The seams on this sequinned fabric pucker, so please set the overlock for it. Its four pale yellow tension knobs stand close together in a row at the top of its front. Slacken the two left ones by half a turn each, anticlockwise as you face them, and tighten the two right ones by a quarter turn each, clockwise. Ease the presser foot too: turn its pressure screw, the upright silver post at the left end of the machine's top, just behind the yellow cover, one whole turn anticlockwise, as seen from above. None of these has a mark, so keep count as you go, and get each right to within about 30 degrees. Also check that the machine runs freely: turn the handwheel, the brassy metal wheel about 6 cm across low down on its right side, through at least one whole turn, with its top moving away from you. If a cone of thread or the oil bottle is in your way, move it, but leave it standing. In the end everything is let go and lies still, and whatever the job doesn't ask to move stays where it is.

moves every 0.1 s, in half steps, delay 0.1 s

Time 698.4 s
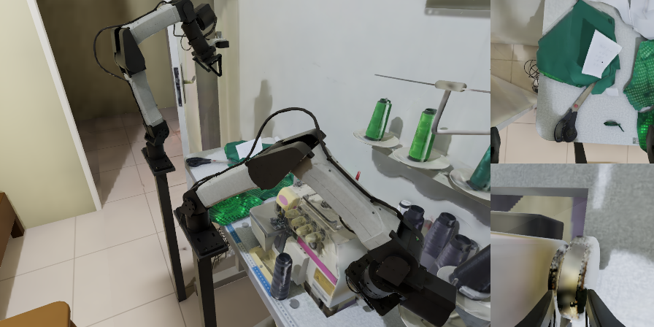C530 R571645355520587544548531418023 L470566541537591518549497413098

R498496495501500496514
R495490490505500491512
R484488484517500464510
R474478476533500437500
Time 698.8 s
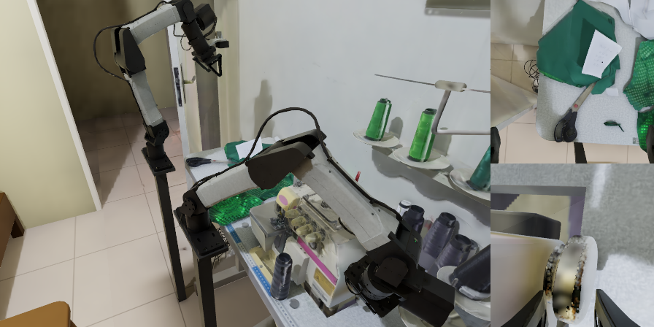C530 R571646356521587544550529418034 L470566541537591518549497413098

R471480473550500405500
R473480476561500386500
R501484490557498378500
R520494503556500377500
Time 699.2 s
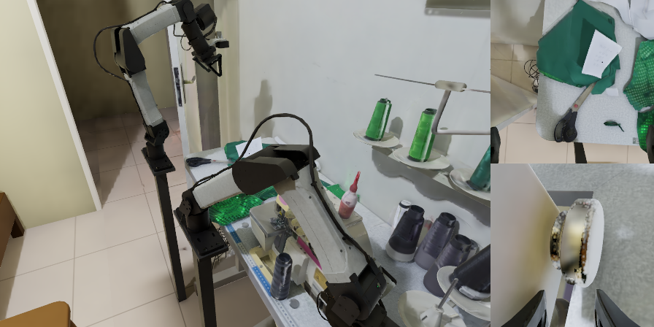C530 R564650352549564559558526423034 L470566541537591518549497413098

R533488516541502406500
R542468515530506432500
R530446504520508460500
R521450501517506476500
